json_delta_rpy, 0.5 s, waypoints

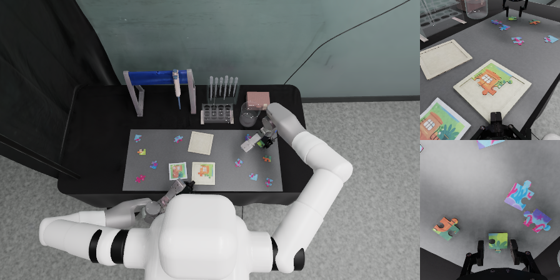R 487 -276 29, 0 0 -100, 78 62 0, 40. L 271 54 18, 64 -61 -47, -69 -72 0, 0. Camera 19 -30 1186, 38 1 -93, 4 -100 1

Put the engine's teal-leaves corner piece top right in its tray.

{"right": {"position": {"x": 1.7, "y": 0.8, "z": -15.8}, "rotation": {"roll": -0.3, "pitch": 0.2, "yaw": 0.4}, "grip": 0.49}, "left": {"position": {"x": -0.3, "y": 0.2, "z": -0.2}, "rotation": {"roll": 0.1, "pitch": 0.1, "yaw": 0.2}}}
